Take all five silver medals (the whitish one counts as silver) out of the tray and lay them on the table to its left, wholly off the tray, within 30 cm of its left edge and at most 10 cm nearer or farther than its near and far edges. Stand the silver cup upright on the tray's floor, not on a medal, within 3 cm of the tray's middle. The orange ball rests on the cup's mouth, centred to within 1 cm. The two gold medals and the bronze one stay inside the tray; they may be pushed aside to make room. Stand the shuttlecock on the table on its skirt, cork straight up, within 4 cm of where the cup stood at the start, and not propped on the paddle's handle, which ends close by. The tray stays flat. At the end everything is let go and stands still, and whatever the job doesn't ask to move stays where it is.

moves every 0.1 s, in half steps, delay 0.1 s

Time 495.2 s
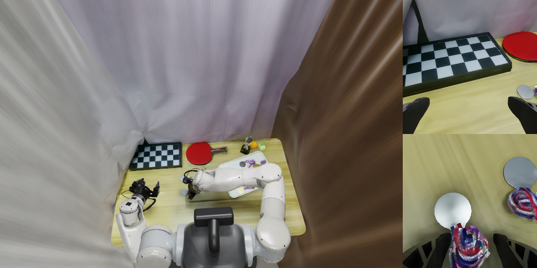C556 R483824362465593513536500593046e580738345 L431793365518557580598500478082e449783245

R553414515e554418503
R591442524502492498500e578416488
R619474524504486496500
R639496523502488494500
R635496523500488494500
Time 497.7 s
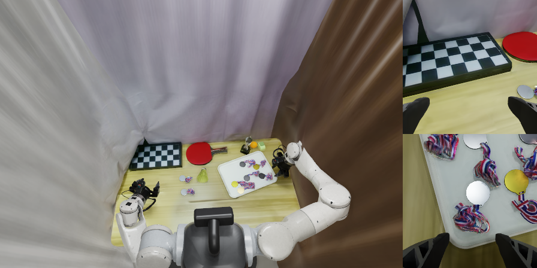C556 R606810383476597498491500600051e624716313 L431793365518557580598500478082e449783245

hold
R496518500
R490538500
R486558497
R486566495
R488560493
R490552493
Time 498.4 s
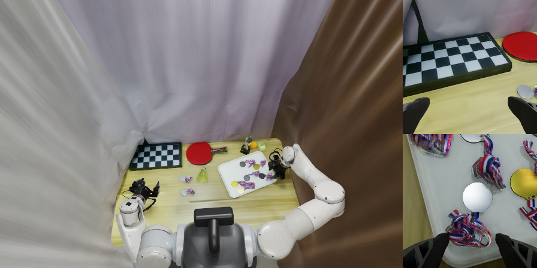C556 R603822383476597498491500600051e622719317 L431793365518557580598500478082e449783245

R494538494
R496530494
R498516498500500500460
R500506498500500500460e502510496
R500502500500500500463e504508494
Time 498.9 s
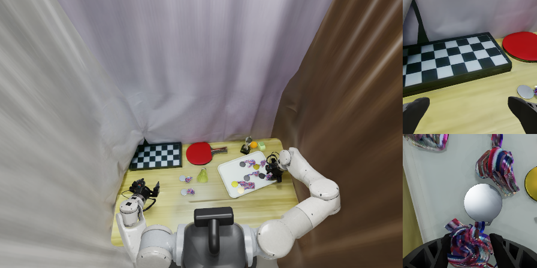C556 R602828383476597498491500600027e621721319 L431793365518557580598500478082e449783245

R500500500500502500475
R502500498500502500475
R502500498500500500475
R500482498
R498462498
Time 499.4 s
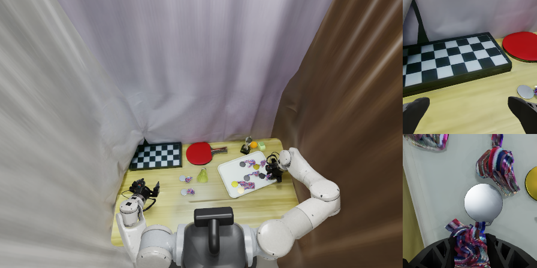C556 R602827382476597497491500600027e622721317 L431793365518557580598500478082e449783245

R494442498
R492432500
R494454502
R496482504
hold
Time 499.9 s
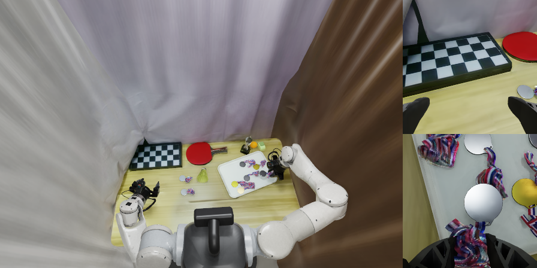C556 R601816382476597498491500600027e624718313 L431793365518557580598500478082e449783245

hold
hold
R472496491
R441494481
R402490471
R386488464
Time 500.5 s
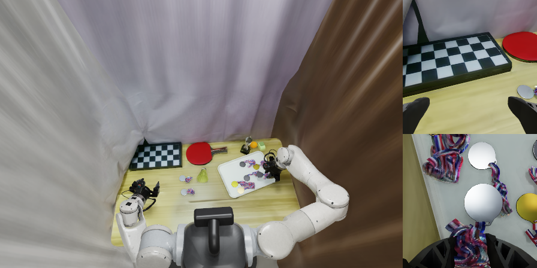C556 R591815378477597498492500600027e624718313 L431793365518557580598500478082e449783245

R372488458
R370490456e496514508
R368492455e489520521
R367498453
R367500453
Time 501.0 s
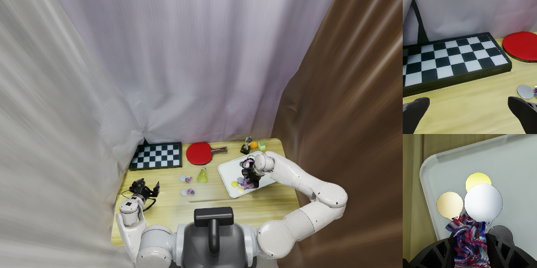C556 R556813367477597498493500600027e621721318 L431793365518557580598500478082e449783245

R371500452
R371500452
R371500452e451542557
R371500452e441550557
R367502451
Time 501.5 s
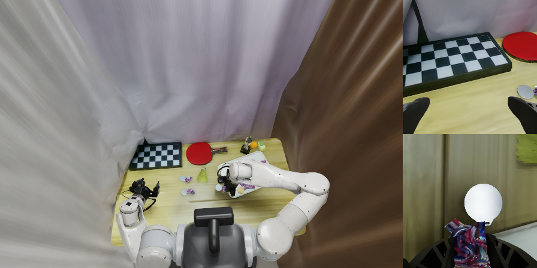C556 R528813357477597499492500600027e609725331 L431793365518557580598500478082e449783245

R369502450
R371500450
R384502460
R392504467
R413526472
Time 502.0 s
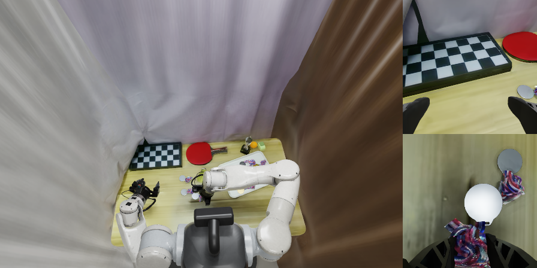C556 R496813346475597497492500600026e587729345 L431793365518557580598500478082e449783245

R431546477
R463560482e444516511
R483562487e458502508
R502550504
R502536502
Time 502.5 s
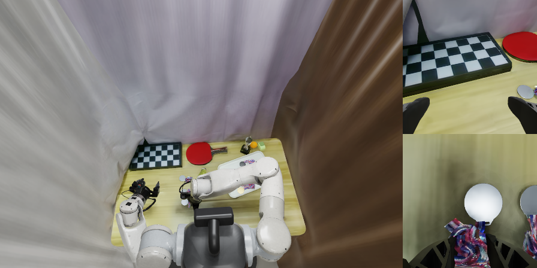C556 R486825343476597498491500600026e572731349 L431793365518557580598500478082e449783245

R502520498500500500524
R500508496500500500524e490488504
R500502498500500500520e490484504
hold
hold
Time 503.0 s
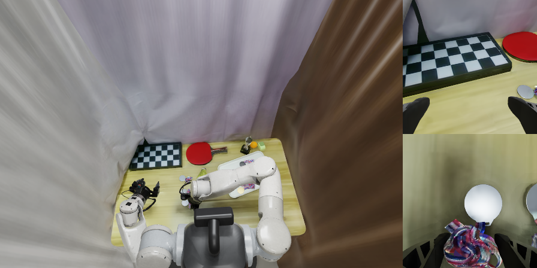C556 R486828343476597498491500600049e571730350 L431793365518557580598500478082e449783245

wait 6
R500474502
R500448502
R521424517
R545416528e548408496
R584444546502498502500e571402484
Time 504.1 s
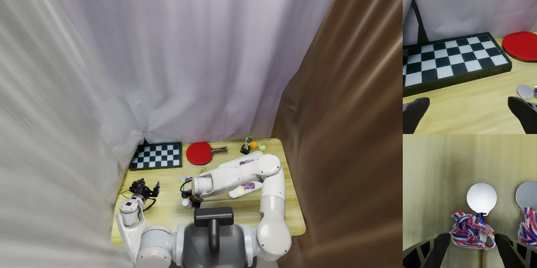C556 R492814345475597497490501600049e580720348 L431793365518557580598500478082e449783245

R613476560502494502500
R631496562
R625496560500498500500
R623496558500498502500
R625496562502498502500
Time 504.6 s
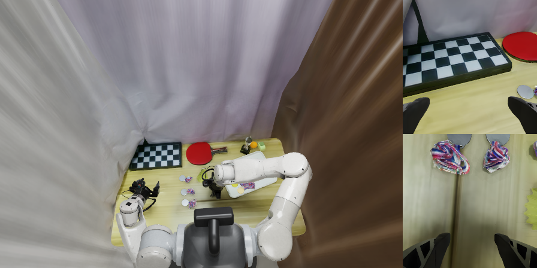C556 R519812357473596495486501599049e597707340 L431793365518557580598500478082e449783245

R627496562e575496444
R627496562500500500500e569508444
R623496560500500502500
R623496562500500502500
R625496562500500502500
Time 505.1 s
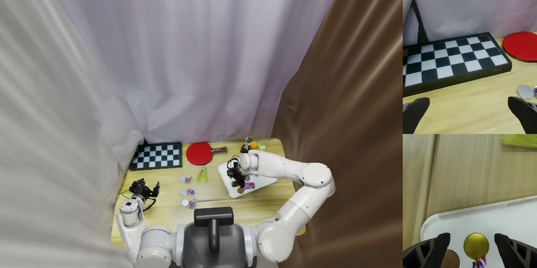C556 R550811372471596494482501598049e612706328 L431793365518557580598500478082e449783245

R627496564502500500500
R619496558502500500500e523524477
R611496553500498500500e517528485
R592498545
R580498542502500502500
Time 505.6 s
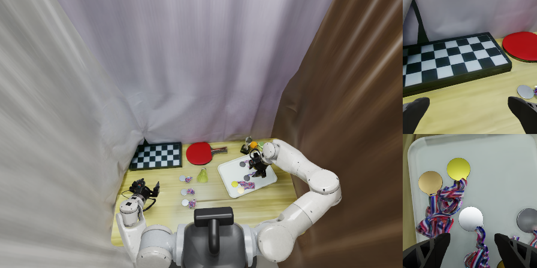C556 R578810385470595493479501598049e617709324 L431793365518557580598500478082e449783245

R564500531
R553500523
R527498513
R510498507
hold
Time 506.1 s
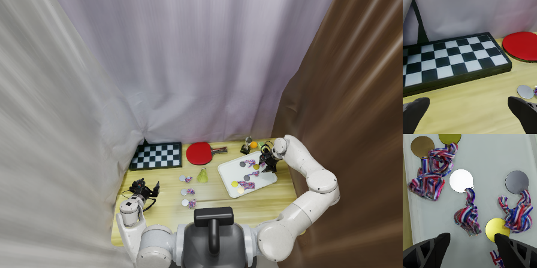C556 R588810389470595494479500598049e616711325 L431793365518557580598500478082e449783245

hold
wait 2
R494520498
R488540499
R484556495
R484562493
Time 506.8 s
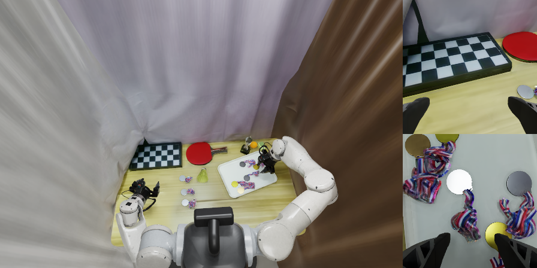C556 R586816390469595494479499598049e615713327 L431793365518557580598500478082e449783245

R486558493
R488550493
R492536496
R494528496
R496514500500500500460e500516500
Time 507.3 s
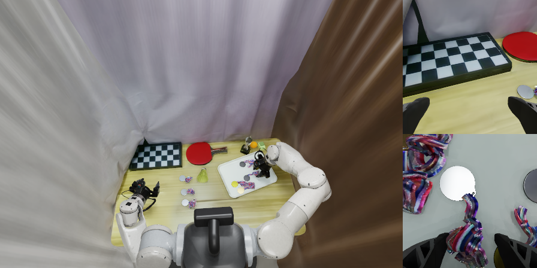C556 R583827389470595494479500598049e612718330 L431793365518557580598500478082e449783245

R498504500500500500460e502512498
R502500502500502500465
R504500500500500500477
R502500500500500500477
R502500500500500500477
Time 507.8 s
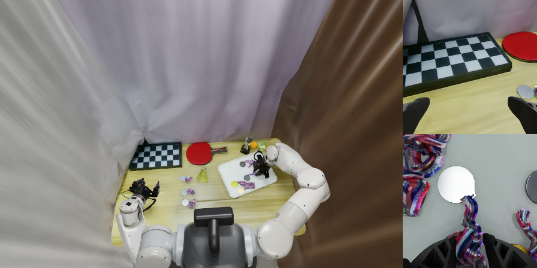C556 R582828389469595494479500598025e612719329 L431793365518557580598500478082e449783245

R502482498
R500464496
R494442500
R492432498
R494454500
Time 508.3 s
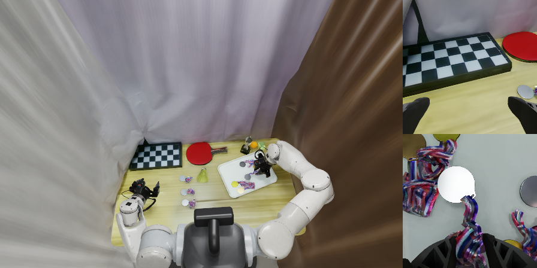C556 R582818387470595493480501598025e614716327 L431793365518557580598500478082e449783245

R496482502
hold
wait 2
R475496483500504500490
R450492466500506500490
R415488446500508500490
